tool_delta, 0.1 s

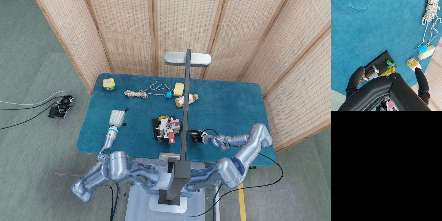R 168 1198 474, -85 -8 52, 22 84 50, 88, tips -41 83 131, -51 153 137, -53 87 95, -55 85 65, -70 83 53. L -240 1119 547, 54 77 33, 19 -49 85, 87, tips 29 82 135, 43 154 140, 38 76 82, 48 74 63, 62 70 51. Camera 1297, 2 88 47, 100 -2 0

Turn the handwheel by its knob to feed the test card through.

R498503501501500500506t500501499i500500500 L500500500500500500505t500501499i500500500l500500500
